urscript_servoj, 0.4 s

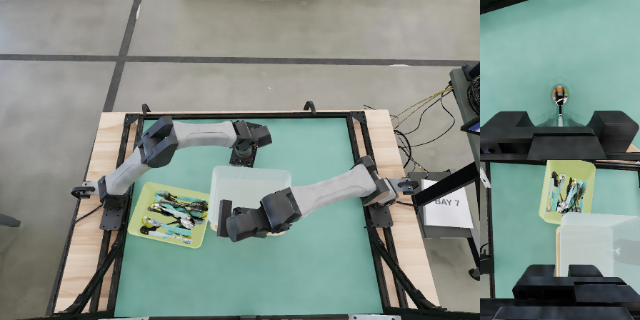R joints 14 127 127 -71 15 19, -118 -17 164, 14 38 -92, 99 -8 12, 1. L joints 22 140 113 -57 -10 -57, 137 14 14, 20 -5 -98, -25 -97 0, 37. Camera -297 19 1019, 42 0 -91, -1 -100 -1
servoj([0.2452, 2.2161, 2.2160, -1.2455, 0.2581, 0.3362]) # right
rq_move(253) # right
servoj([0.3834, 2.4369, 1.9754, -0.9969, -0.1770, -1.0009]) # left
rq_move(127) # left

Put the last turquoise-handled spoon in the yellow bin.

servoj([0.2473, 2.2434, 2.1648, -1.1988, 0.2607, 0.3266]) # right
rq_move(255) # right
